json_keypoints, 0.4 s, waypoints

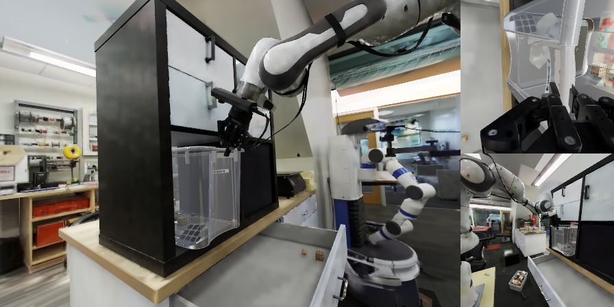R 736 24 319, 52 1 -85, 85 1 52, 16. Camera 376 518 284, 57 -82 4, -82 -57 -6
{"arm": {"points": [673.4, 22.2, 421.2, 720.8, 23.7, 309.5, 751.8, 24.2, 328.6]}}

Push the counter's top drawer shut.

{"arm": {"points": [671.9, 21.8, 422.7, 705.2, 22.8, 302.2, 764.6, 23.8, 338.9]}}
